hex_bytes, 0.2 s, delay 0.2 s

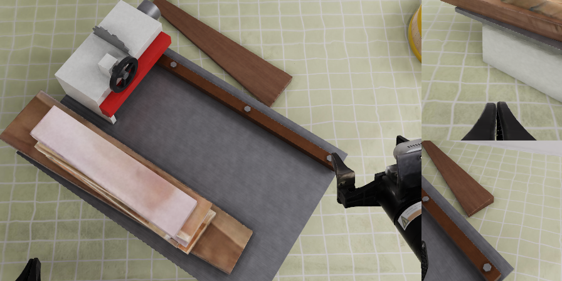R 233 664 232, -20 53 82, 97 -3 25, 94. L -291 809 84, -2 39 92, 100 -2 3, 0. Camera 934, 0 93 36, 100 0 0

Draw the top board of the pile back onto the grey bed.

85E73A89F8747EC7BF0BF800800800800800800FFF
